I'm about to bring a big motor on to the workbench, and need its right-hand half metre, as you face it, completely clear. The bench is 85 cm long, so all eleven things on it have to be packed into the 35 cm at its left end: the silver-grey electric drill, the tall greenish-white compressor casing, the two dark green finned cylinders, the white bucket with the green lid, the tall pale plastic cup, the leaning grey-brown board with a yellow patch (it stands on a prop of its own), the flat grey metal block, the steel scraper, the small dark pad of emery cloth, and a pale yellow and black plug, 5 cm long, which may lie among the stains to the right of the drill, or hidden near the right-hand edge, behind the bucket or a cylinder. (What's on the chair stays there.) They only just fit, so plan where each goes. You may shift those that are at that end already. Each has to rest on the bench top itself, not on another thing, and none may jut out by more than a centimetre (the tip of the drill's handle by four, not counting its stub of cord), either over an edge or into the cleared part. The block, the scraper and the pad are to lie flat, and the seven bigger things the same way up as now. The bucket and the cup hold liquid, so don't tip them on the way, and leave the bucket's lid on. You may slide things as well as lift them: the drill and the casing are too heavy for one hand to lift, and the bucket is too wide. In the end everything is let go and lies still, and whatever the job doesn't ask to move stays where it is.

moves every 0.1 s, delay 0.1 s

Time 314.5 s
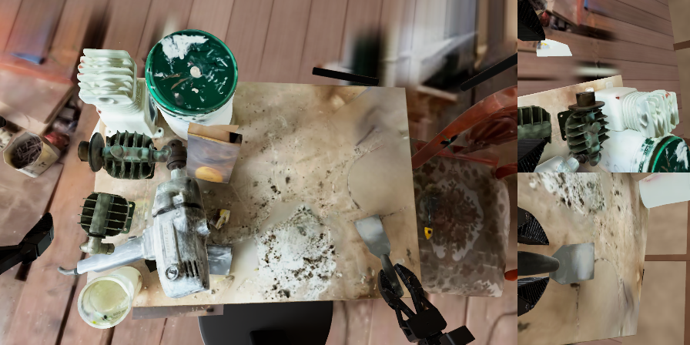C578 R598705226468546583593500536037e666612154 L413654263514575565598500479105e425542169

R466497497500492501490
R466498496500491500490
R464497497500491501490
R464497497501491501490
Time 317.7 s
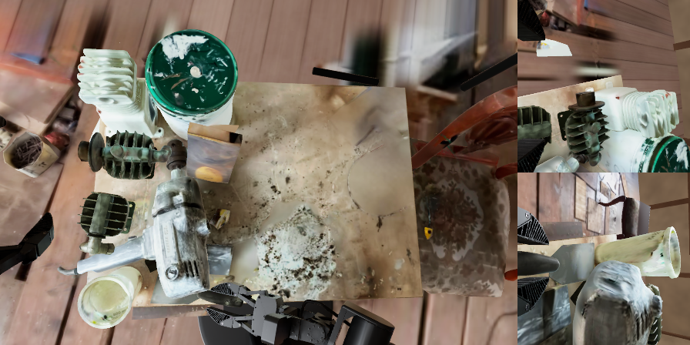C578 R491705211413546516518501598037e622650168 L413654263514575565598500479105e425542169

R486508499500496500490
R489506498500497500490
R491503499501498501490
R494503499
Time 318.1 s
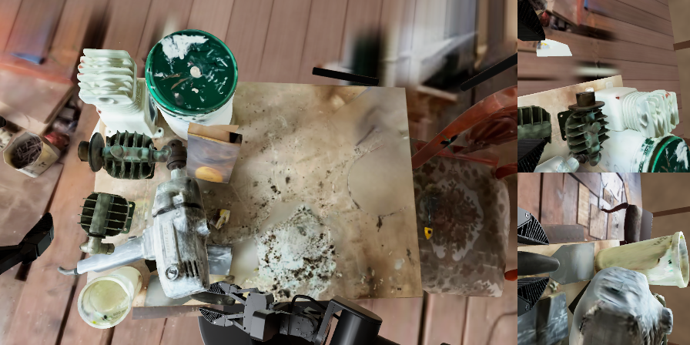C578 R486708211412546513515500599037e618651170 L413654263514575565598500479105e425542169

R498505500
R499505500
R499504500e500501508
R498503500e500501509
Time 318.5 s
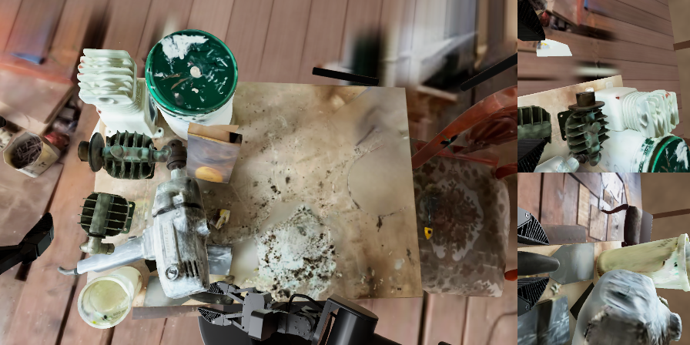C578 R486710211412545513514501599037e618651171 L413654263514575565598500479105e425542169

R499502500
R499502500
R500503500
R500503500500500500514
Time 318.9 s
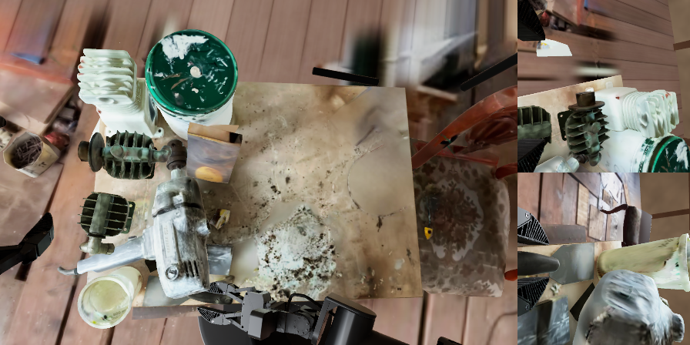C578 R486711211411545512514500599037e618652173 L413654263514575565598500479105e425542169

R500502500500500499511
R500502500500500499510
hold
hold
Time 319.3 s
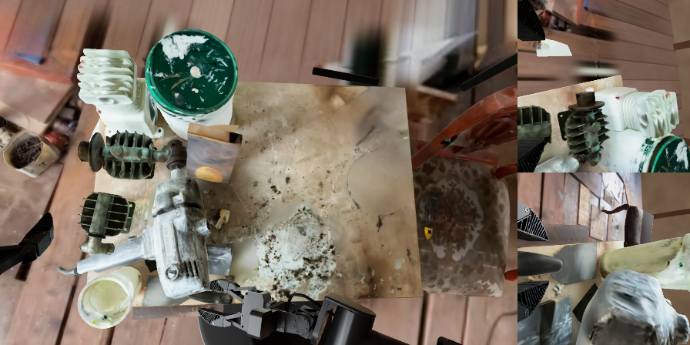C578 R486711211412545512514500599047e618652173 L413654263514575565598500479105e425542169

hold
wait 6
R508486502
R516471504
R520468508499500501540
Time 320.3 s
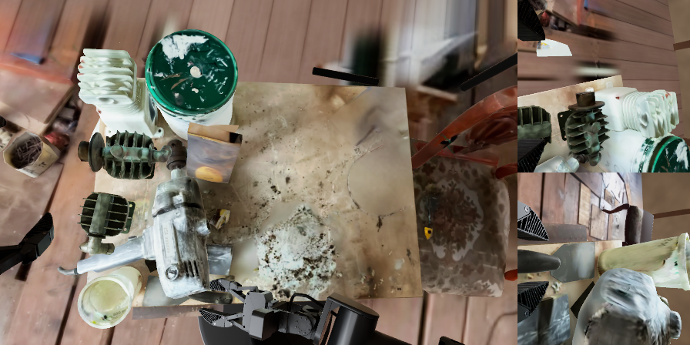C578 R489706212412546513514500599047e621651173 L413654263514575565598500479105e425542169

R521473512499500501540
R523480517500500500540
R523482519500500500531
R523485522500501499520
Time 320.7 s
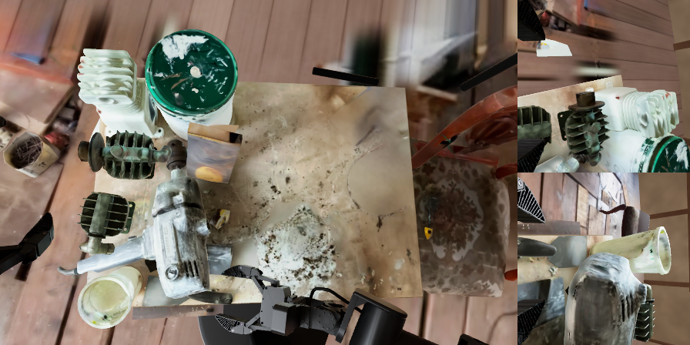C578 R498697217412546512514501599094e629648174 L413654263514575565598500479105e425542169

R523487523500502499511
R523487523500503499500
R524487523500504497500
R523486522499504496500
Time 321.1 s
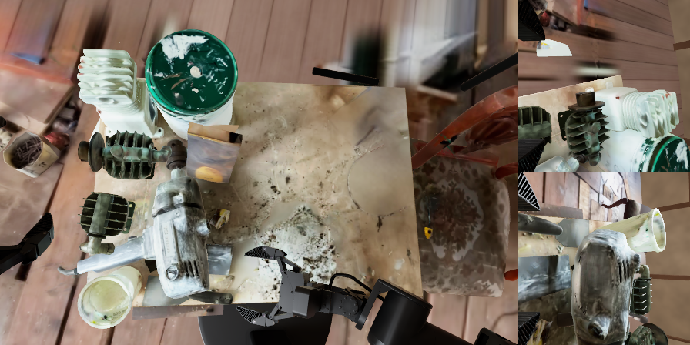C578 R507693227414548516518500598106e635646175 L413654263514575565598500479105e425542169

R522486521499505497500
R523486522499506496500e507496496
R524487521499506496500
R522485521499507496500
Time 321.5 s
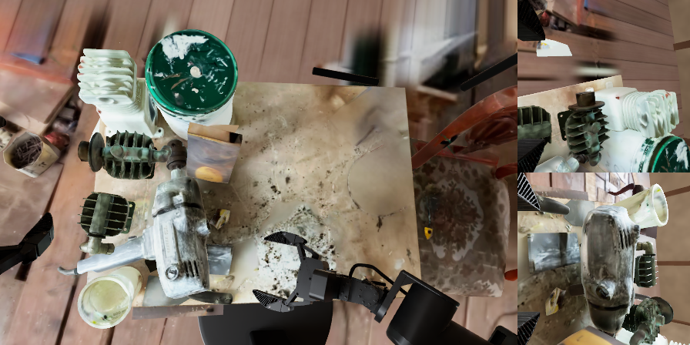C578 R517688235418554521526501597106e638644175 L413654263514575565598500479105e425542169

R523487522498507495500
R513490513499504498500
R511491513500504498500
R514492512499504497500
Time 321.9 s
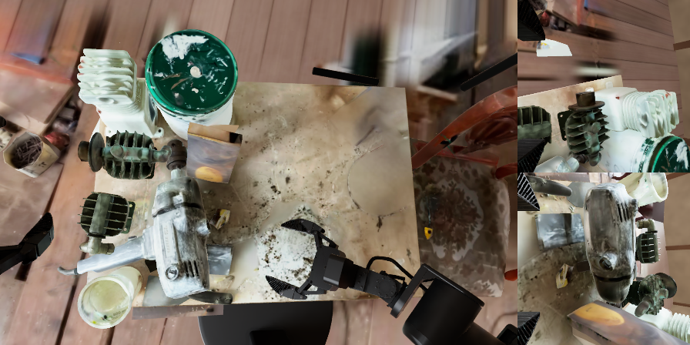C578 R524685241424559526533501594106e639644176 L413654263514575565598500479105e425542169

R513490513500504497500
R507493508500503498500
R505494506500502499500
R506495507499502499500
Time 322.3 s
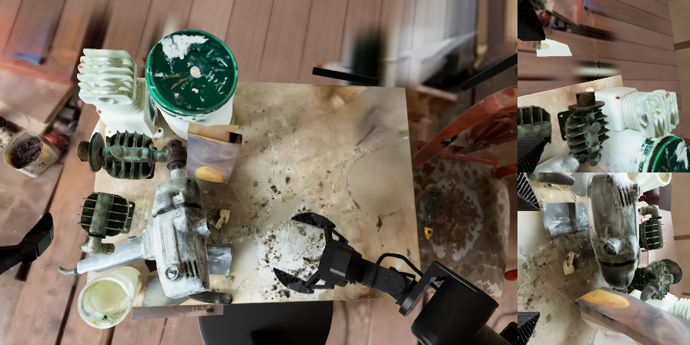C578 R528682245427562529538501593106e639644177 L413654263514575565598500479105e425542169

R507495508499502499500
R505495506500502499500
R504496504
R503496503500501500500
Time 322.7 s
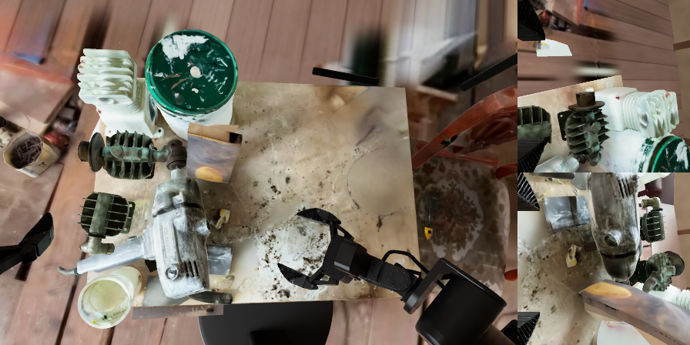C578 R530681248429563531540500592106e638645177 L413654263514575565598500479105e425542169

R504497504500501499500
R503497503499501499500
R503496503
R502496502500501500500
